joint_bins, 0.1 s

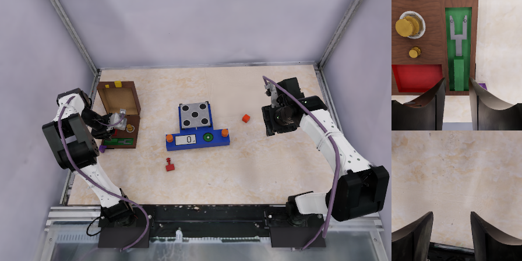R joints 14 76 67 -57 1 1, 275 -244 170, 39 8 -92, 21 -98 0, 46. L joints 24 109 82 -73 24 117, 318 407 73, 1 -43 -90, -100 2 -2, 29. Camera -169 10 967, 49 4 -87, 0 -100 -4

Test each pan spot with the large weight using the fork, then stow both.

128 128 128 128 128 128 134 128 129 124 134 128 128 81
